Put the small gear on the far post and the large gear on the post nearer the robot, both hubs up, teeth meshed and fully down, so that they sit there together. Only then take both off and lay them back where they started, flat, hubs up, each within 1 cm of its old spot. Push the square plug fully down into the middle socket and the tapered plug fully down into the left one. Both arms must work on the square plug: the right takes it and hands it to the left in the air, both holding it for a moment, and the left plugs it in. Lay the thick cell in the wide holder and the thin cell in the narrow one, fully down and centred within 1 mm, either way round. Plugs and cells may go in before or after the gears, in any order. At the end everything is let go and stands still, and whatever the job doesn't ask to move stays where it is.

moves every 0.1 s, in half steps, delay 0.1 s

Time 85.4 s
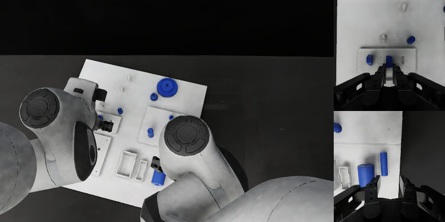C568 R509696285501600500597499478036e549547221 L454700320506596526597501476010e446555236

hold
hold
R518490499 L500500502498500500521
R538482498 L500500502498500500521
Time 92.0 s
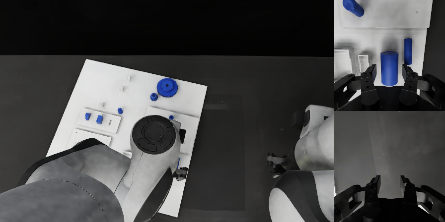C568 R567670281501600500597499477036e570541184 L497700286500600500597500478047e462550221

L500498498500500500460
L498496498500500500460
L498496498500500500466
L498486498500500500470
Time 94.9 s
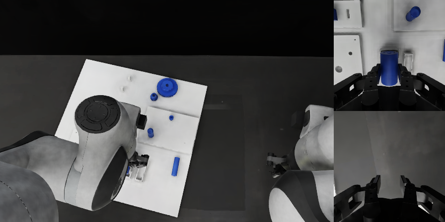C568 R567670281501600500597499477036e570541184 L475694293499600500597501476030e453547218

hold
hold
hold
hold
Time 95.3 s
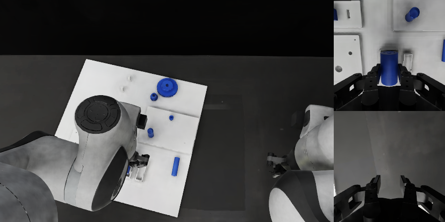C568 R567670281501600500597499477036e570541184 L475694292500600501597501476030e453547218

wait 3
L498500500
L498502500
L498504500
L498508500
L498512502
L498514502
L500518504
L500520504
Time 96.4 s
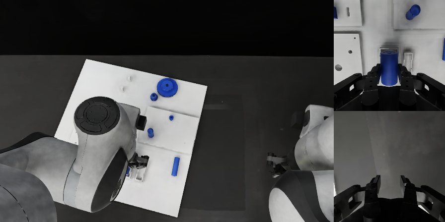C568 R567670281501600500597499477036e570541184 L475694292499600500597501476030e453547218

L500524506
L500526506
L502526508
L502524508
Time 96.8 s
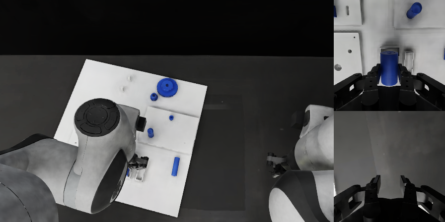C568 R567670281501600500597499477036e570541184 L475695291499600501597501476030e453547218

L504524508
L504524506
L504522506
L504522506
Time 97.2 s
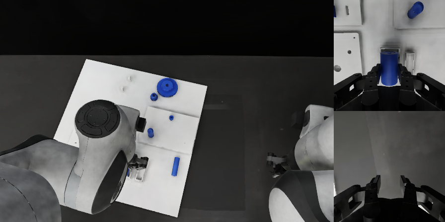C568 R567670281501600500597499477036e570541184 L474696292499600501597501476030e454547219

L504520506
L504520506
L504518506
L504518504
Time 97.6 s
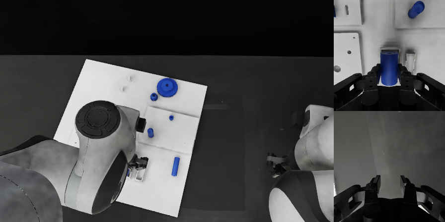C568 R567670281501600500597499477036e570541184 L474697292499600501597501476030e454548220

L506518504
L504514504
L504508504
L502504506
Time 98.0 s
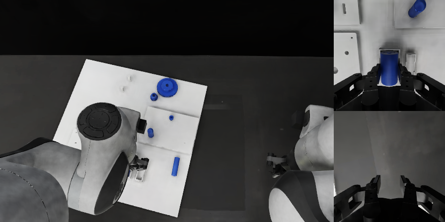C568 R567670281501600500597499477036e570541184 L475699292499600501597501476030e455548221

L502504506
L502504506
L502504506
L502504506
L502504506
L502504506
L502504506
L502504506
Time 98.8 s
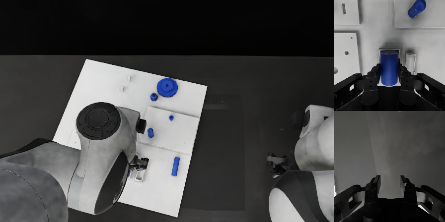C568 R567670281501600500597499477036e570541184 L475699292500600501597501476030e455549221

L502504504
hold
hold
L500500500
